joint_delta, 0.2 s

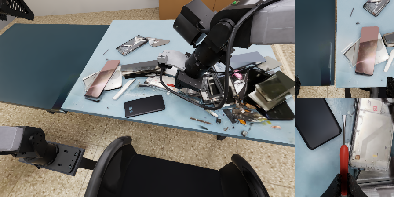R joints 52 125 104 -50 -11 -29, 280 17 78, 6 37 -93, 99 -13 1, 9. L joints 12 77 99 -83 7 11, 279 438 305, 48 -2 -88, -2 -100 1, 94. Camera 1 17 452, 49 21 -85, 21 -97 -12

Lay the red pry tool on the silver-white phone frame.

R496603674434535597491
